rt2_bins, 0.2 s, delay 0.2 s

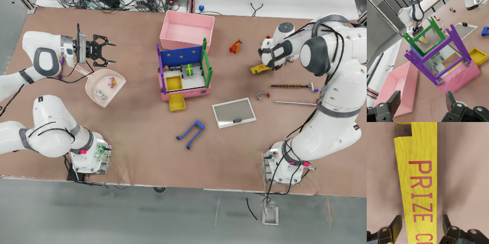R 580 -526 18, 10 -23 -97, 91 41 -1, 62. L 399 371 291, 22 -87 -44, -83 8 -56, 68. Camera -207 10 1090, 32 1 -95, 5 -100 1

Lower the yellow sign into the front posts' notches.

0 128 128 128 128 129 128 200 128 128 128 128 128 128 47
